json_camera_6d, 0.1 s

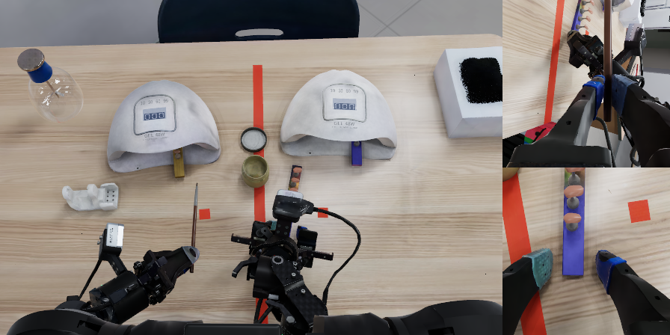R 63 108 885, 15 -24 96, 98 18 -11, 36. L -86 129 740, 72 -38 59, 38 -49 -78, 6. Camera 867, -3 -41 -91
{"right": {"position": [0.063, 0.108, 0.885], "rotation": [0.144, -0.955, -0.258, 0.979, 0.176, -0.106], "gripper": 0.036}, "left": {"position": [-0.086, 0.129, 0.740], "rotation": [-0.584, -0.784, 0.211, 0.381, -0.495, -0.781], "gripper": 0.006}}

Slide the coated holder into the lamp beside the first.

{"right": {"position": [0.063, 0.109, 0.887], "rotation": [0.145, -0.957, -0.251, 0.978, 0.176, -0.108], "gripper": 0.000}, "left": {"position": [-0.086, 0.129, 0.740], "rotation": [-0.586, -0.783, 0.211, 0.380, -0.495, -0.781], "gripper": 0.000}}
